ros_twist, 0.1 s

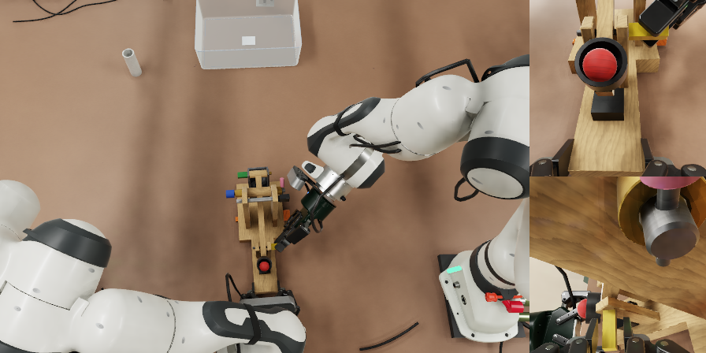R 69 -41 88, -61 66 -44, 61 4 -79, 27. L -21 -5 20, 77 6 -64, 8 -100 0, 61. Camera -239 -15 1154, 42 1 -91, 0 -100 -1

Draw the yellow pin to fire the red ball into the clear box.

right_twist: {linear: {x: -0.002, y: -0.001, z: 0.007}, angular: {x: 0.00, y: 0.00, z: 0.00}}
right_gripper: {position: 0.027}
left_twist: {linear: {x: 0.000, y: 0.000, z: 0.000}, angular: {x: 0.00, y: 0.00, z: 0.00}}
left_gripper: {position: 0.021}
